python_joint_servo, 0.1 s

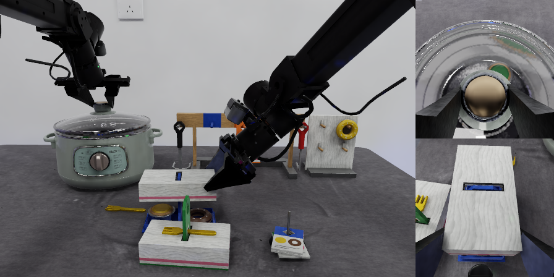R joints 28 110 72 -26 -44 -56, 318 -3 91, -5 76 -65, 100 7 0, 72. L joints -4 119 112 -44 -2 -2, 548 275 198, 64 0 -77, -1 -100 -1, 46. Camera -224 -15 309, 97 3 -25, 3 -100 0
right.servo_j([0.493, 1.929, 1.253, -0.457, -0.764, -0.974])
right.gripper.move(0.072)
left.servo_j([-0.070, 2.069, 1.963, -0.769, -0.033, -0.036])
left.gripper.move(0.046)

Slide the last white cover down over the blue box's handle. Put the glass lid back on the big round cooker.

right.servo_j([0.491, 1.977, 1.208, -0.362, -0.769, -0.983])
right.gripper.move(0.031)
left.servo_j([-0.070, 2.069, 1.934, -0.738, -0.033, -0.025])
left.gripper.move(0.000)
